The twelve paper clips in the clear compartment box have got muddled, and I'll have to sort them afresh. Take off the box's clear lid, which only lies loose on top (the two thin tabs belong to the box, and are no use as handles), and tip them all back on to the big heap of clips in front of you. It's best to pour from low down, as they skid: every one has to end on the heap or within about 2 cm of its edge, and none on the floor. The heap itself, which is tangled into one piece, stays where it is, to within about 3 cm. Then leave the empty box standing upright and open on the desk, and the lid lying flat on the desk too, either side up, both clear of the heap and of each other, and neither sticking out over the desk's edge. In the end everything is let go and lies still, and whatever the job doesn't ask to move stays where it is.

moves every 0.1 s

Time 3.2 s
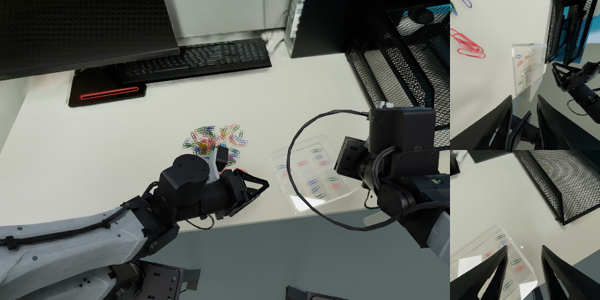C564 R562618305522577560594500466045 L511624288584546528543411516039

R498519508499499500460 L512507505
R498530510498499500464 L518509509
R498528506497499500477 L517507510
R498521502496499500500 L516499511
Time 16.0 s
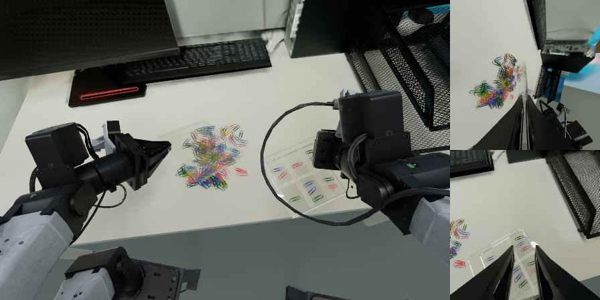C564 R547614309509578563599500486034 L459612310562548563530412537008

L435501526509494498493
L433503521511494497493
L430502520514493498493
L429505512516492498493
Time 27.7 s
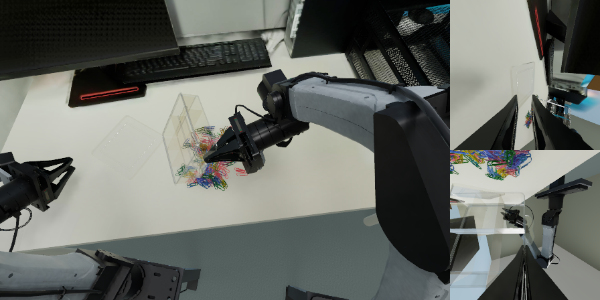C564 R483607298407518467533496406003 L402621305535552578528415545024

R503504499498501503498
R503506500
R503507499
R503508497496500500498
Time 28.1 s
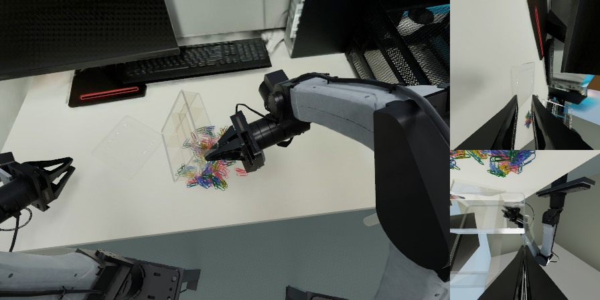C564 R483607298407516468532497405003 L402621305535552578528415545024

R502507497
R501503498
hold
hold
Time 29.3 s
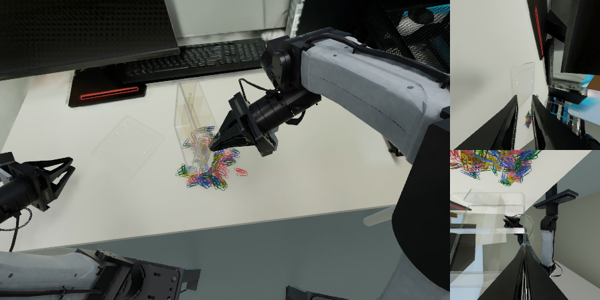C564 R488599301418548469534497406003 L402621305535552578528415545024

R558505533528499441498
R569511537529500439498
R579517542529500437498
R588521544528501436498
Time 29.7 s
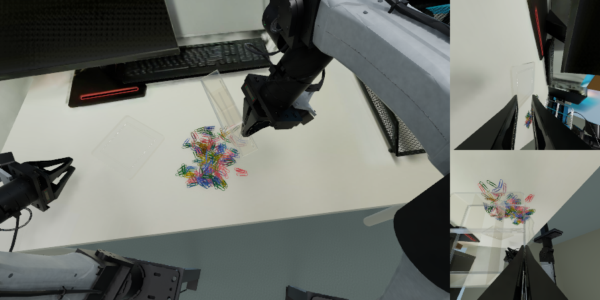C564 R505601309457589484536501407003 L402621305535552578528415545024

R593525545527501435498
R597527546526502434498
R598531545525502432498
R598534540523503431498
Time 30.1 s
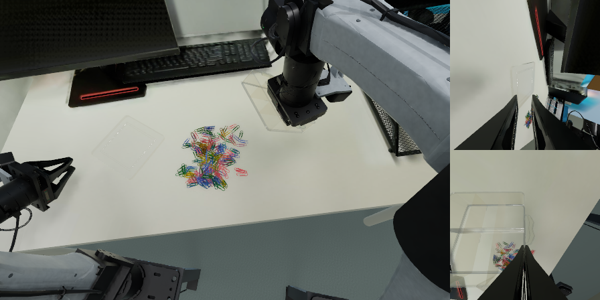C564 R530612321512599507536502407003 L402621305535552578528415545024

R586530533521503436498
R575523527518503442498
R553513518514502457498
R535508512510502470498
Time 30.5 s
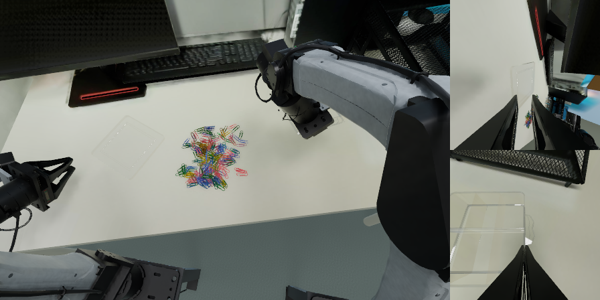C564 R547626327552583519536499407003 L402621305535552578528415545024

R522507508507501479498
R515512507506501485498
R512510504505501487498
R509508501503500489498
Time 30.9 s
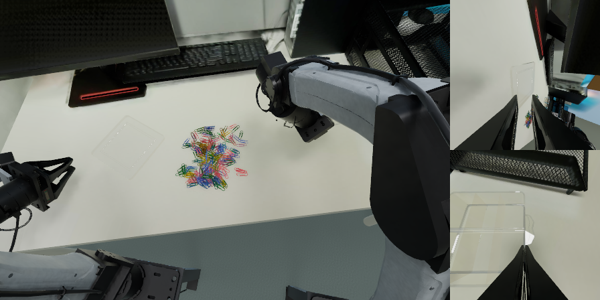C564 R551629329560577523535500406003 L402621305535552578528415545024

R506506500501500492498
R504504500501500493498
R503504500501500494498
R504504500501501494498
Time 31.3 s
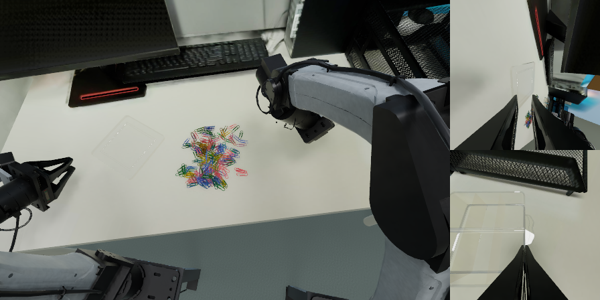C564 R551629329561576523536500407003 L402621305535552578528415545024

R504503500501501494498
R503503500501501494498
R503503500501501495498
R503501500500501497498
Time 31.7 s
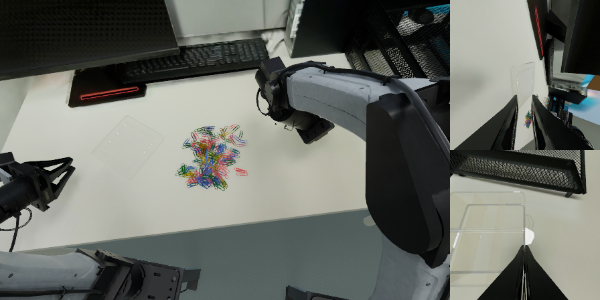C564 R552630329564573523534499406003 L402621305535552578528415545024

hold
hold
hold
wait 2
R498489505503499501532
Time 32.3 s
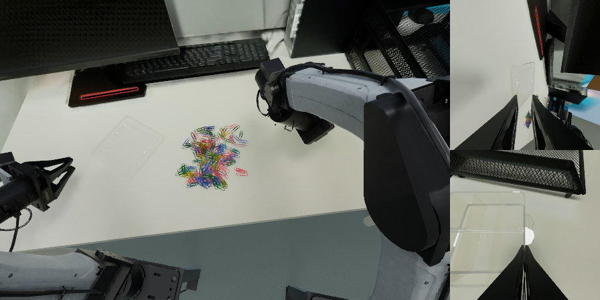C564 R553630329565573523534499406009 L402621305535552578528415545024

R497478509506499502532
R497467510507499502519
R498456511508499502500
R496452511509500503500
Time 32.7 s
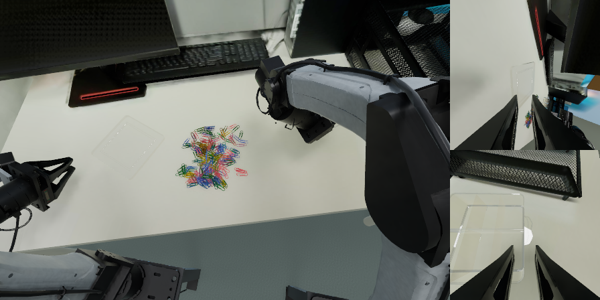C564 R553628329565573522534498406034 L402621305535552578528415545024

R494452511510500503500
R485453505509500503500
R475452499508500503500
R472455500510500504500
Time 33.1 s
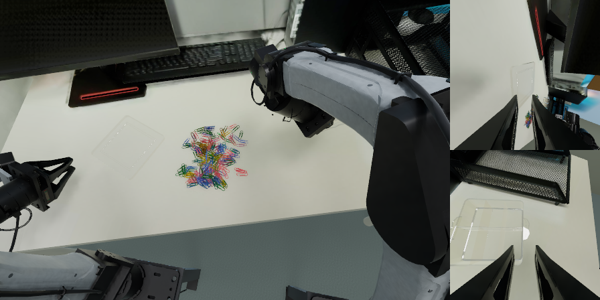C564 R549620327565573521536495407034 L402621305535552578528415545024

R476459503512501505500
R487468504511502504500
R493473505510502504500
R496476506509501504500
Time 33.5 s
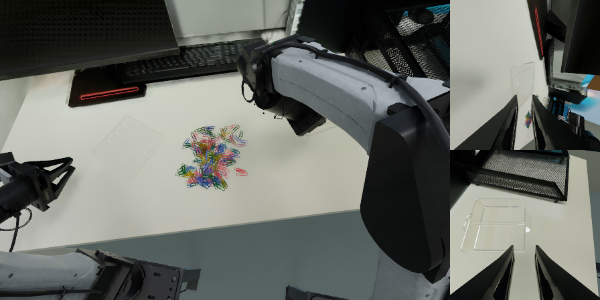C564 R545617327565573523535498406034 L402621305535552578528415545024

R496476506509501503500
R496476506509501503500
R496476506508501503500
R497478505507500503500
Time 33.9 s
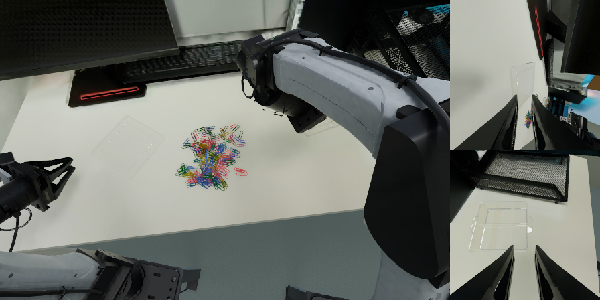C564 R544613328564573526534503406034 L402621305535552578528415545024

R498486503505500502500
R499495501
hold
R500502500
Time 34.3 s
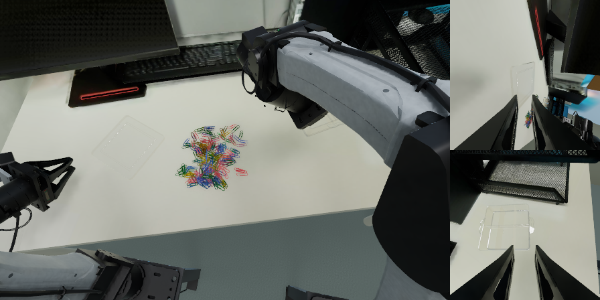C564 R544610328563573528534506406034 L402621305535552578528415545024

R500502500
R500502500
hold
hold
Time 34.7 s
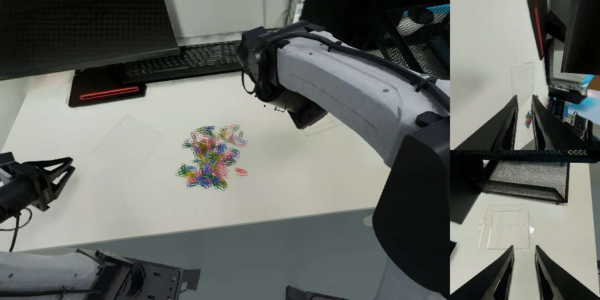C564 R544610328563573528534506406034 L402621305535552578528415545024

hold
hold
hold
hold
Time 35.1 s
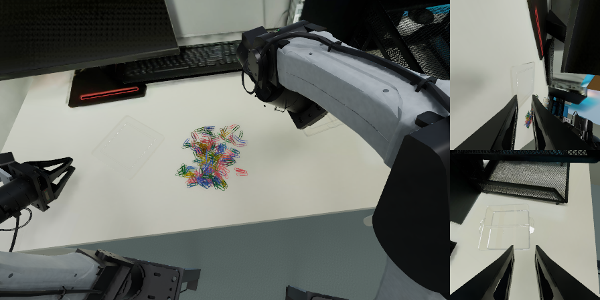C564 R544610328563573528534506406034 L402621305535552578528415545024

hold
hold
hold
hold
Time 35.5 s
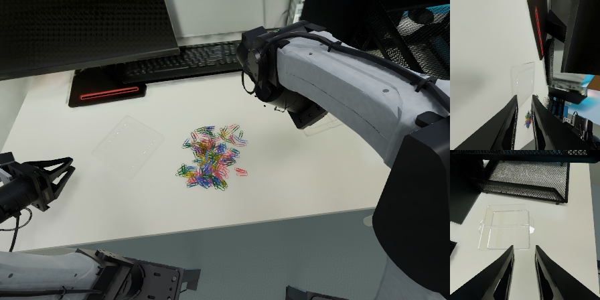C564 R544610328563573528534506406034 L402621305535552578528415545024

done
